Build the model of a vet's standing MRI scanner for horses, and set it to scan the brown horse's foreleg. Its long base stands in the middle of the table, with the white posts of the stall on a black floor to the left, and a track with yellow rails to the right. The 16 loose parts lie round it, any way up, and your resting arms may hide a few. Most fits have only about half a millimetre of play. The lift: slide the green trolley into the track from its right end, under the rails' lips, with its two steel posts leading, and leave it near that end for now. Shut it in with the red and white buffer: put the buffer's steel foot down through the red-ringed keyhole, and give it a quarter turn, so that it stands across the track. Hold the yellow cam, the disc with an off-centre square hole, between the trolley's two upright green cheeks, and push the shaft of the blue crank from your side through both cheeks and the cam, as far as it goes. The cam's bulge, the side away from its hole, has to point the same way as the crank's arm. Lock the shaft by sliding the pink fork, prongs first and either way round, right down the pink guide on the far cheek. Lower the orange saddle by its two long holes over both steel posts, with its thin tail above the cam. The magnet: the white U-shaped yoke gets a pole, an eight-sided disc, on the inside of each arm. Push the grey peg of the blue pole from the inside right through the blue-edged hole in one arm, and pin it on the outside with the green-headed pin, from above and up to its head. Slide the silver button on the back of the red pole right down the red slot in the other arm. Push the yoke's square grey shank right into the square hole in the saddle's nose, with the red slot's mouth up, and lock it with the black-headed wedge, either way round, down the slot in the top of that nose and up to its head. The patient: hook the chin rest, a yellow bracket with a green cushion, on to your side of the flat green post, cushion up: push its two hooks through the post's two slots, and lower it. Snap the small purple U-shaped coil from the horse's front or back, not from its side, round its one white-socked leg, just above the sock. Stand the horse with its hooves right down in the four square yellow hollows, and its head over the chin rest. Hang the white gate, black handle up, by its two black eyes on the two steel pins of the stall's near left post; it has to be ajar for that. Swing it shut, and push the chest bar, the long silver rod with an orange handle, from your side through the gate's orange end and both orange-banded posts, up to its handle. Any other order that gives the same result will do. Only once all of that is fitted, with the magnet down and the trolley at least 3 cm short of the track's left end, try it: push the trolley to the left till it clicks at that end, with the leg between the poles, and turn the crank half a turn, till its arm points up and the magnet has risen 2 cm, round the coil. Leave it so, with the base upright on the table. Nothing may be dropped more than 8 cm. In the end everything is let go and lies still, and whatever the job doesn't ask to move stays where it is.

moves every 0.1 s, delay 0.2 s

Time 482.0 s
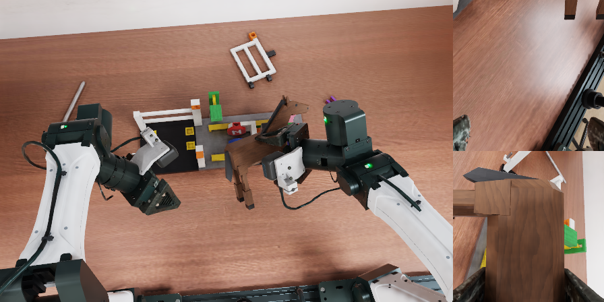C571 R518681314419553526477432570050 L475688293560580491559448438078

R470522481508496500490 L502497504501500497500
R470520479507497500490 L501498503
R471517479507498501490 L501499502
R472514479507498502490
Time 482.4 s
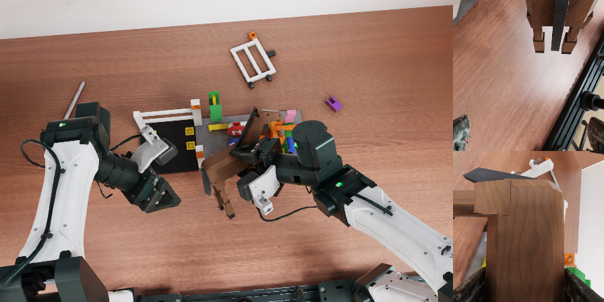C571 R506687308417550525472424558050 L476687294562578491558447438078

R476511480506499502490
R481509481504499501490
R485505485504500502490
R491501491503501502490
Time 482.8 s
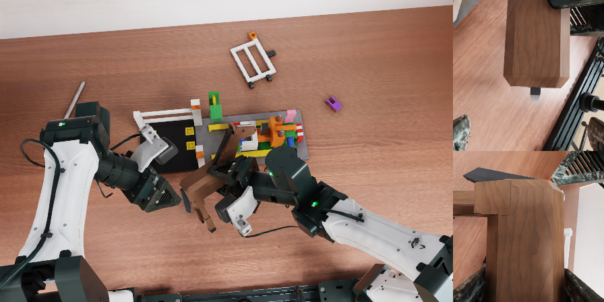C571 R495692300414546523470419550050 L476686294562578492557447437078

R492500494502501502490
R492498496
R492496496502500502490
R492494497502500502490
